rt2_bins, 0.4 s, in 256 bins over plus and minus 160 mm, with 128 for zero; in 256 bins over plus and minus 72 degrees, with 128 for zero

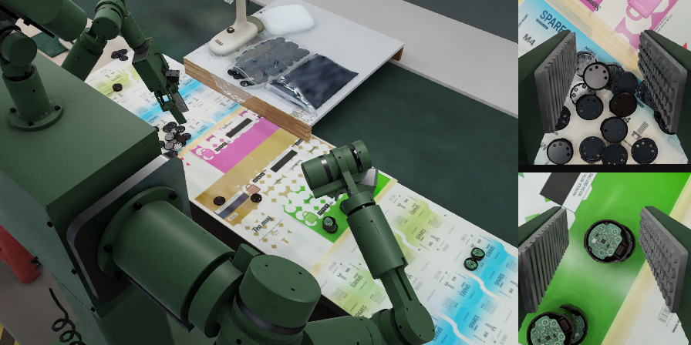R 540 -227 54, 41 22 -89, 48 -88 0, 43. L 453 254 110, 22 -26 -94, -77 -64 0, 37. Camera -212 -578 1022, 52 43 -74, 65 -76 0

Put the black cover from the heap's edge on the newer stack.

0 84 204 133 116 149 124 118 128 128 128 128 128 128 142
